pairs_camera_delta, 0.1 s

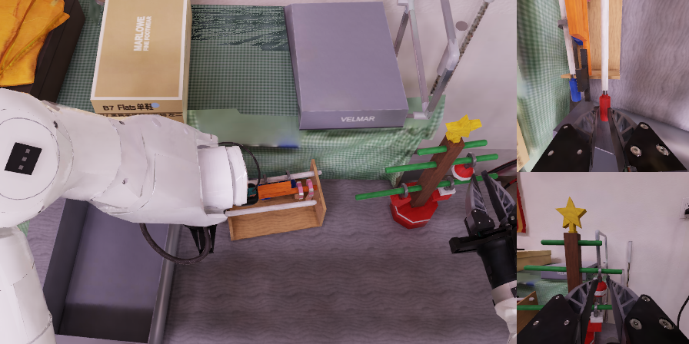R 336 23 876, -16 -88 44, 99 -14 8, 20. L -100 74 942, -12 26 96, 14 96 -24, 16. Camera 876, 0 -44 -90

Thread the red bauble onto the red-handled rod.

R: position x=+0 y=+0 z=+0 rotation rx=+0.0 ry=-0.1 rz=+0.0 grip=+1 | L: position x=-1 y=-3 z=-2 rotation rx=+0.3 ry=+0.2 rz=-0.2 grip=-16
